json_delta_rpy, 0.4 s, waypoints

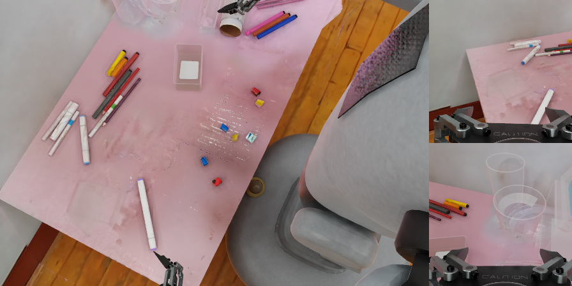R 419 -324 160, 73 20 -66, 28 -96 1, 99. L 295 321 154, 76 -25 -60, -32 -95 -2, 101. Camera 173 212 950, 12 -24 -96, -90 -44 0

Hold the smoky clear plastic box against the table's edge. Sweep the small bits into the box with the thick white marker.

{"right": {"position": {"x": 18.2, "y": 36.8, "z": -16.8}, "rotation": {"roll": -5.7, "pitch": 18.4, "yaw": 1.6}, "grip": 0.79}, "left": {"position": {"x": -2.7, "y": -7.3, "z": -26.9}, "rotation": {"roll": 2.1, "pitch": 7.1, "yaw": -9.8}, "grip": 0.87}}
